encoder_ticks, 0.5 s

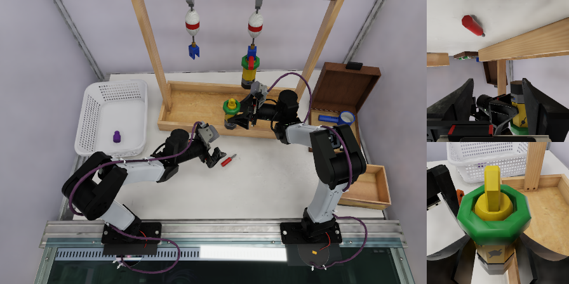R joints 15 105 53 53 -65 2, 374 -41 182, 17 99 1, 99 -17 -2, 44. L joints -39 88 32 39 20 10, 288 5 108, 48 -83 -28, 87 49 6, 78. Camera -180 3 948, 50 2 -87, 0 -100 -2
2220,3237,2648,2651,1312,2073,44,1601,3051,2411,2491,2275,2159,78

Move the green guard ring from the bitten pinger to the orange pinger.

2220,3237,2648,2653,1312,2073,30,1818,3165,2945,1869,2748,2388,78
